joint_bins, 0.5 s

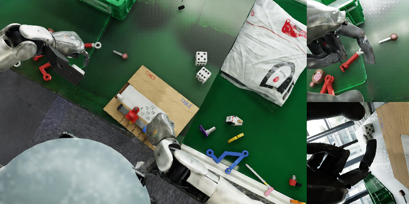R joints -50 -15 83 -106 78 54 2, 315 -46 122, 47 -29 -84, 35 93 -12, 30, tips 92 99 104, 39 143 134, 15 103 70, -4 109 76, -20 104 68. L joints -36 50 -36 -93 -23 -46 -6, 375 314 165, -26 -16 -95, -89 43 17, 39, tips 96 -102 97, 41 -150 135, 15 -102 70, -3 -112 70, -17 -107 70. Camera 141 -94 1157, 24 13 -96, 47 -88 0

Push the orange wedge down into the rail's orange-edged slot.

134 94 113 95 117 137 140 98 128 128 128 128 128 128 128 128 128 128 128 128 128 128 128 128 128 128 128 128 128 128 122 128 128 128 128 128 128 128 128 128 128 128 128 128 128 128
